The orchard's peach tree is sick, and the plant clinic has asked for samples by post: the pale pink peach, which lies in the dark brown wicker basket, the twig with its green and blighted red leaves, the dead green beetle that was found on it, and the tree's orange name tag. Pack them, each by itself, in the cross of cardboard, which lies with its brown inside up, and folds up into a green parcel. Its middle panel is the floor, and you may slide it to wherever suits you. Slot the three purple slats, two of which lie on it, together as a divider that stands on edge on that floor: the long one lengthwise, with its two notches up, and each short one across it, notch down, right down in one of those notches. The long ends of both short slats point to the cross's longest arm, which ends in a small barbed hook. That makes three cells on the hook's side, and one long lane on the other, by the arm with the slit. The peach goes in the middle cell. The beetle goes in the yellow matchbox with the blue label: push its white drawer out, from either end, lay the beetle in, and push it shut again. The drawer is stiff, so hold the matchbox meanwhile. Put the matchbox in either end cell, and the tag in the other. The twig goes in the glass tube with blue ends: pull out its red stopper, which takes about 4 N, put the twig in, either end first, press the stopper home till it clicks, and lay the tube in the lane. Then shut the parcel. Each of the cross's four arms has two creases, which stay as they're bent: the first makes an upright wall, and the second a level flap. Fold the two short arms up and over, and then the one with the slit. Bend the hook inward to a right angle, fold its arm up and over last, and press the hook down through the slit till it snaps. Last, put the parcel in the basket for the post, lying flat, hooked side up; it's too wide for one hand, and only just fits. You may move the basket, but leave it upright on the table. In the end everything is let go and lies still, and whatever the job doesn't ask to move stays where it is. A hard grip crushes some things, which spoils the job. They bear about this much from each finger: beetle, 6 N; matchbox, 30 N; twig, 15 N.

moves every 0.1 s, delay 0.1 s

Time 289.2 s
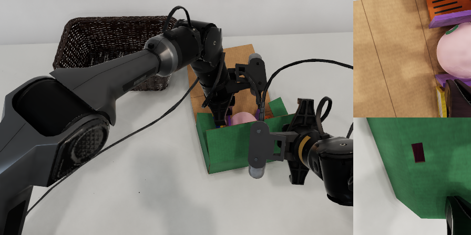C560 R548633317506577564509436576000 L522644336527596497494498400000

R494513513 L496484522506496497500
R494514512 L497484522506496496500
R494513510 L497484522506496496500
R494512508 L498485519506497497500
R494509506 L501486514505498497500
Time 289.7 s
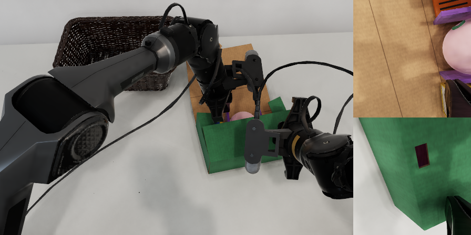C560 R548637321507577564508436576000 L521643339527596498496499400000

R495508504 L503488508504499498500
R495510503 L503491504502500498500
R495511503 L502493501
R495513502 L501495500
R496511501 L501497499
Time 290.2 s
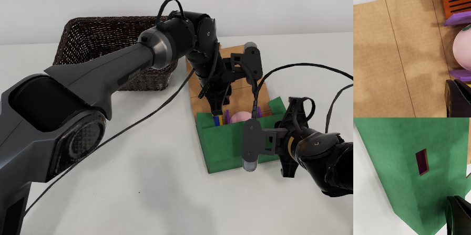C560 R547640322507576565509435576000 L521641342529596501497502400000

R497508499
R497508498
R498508497
R498508497
R498508497
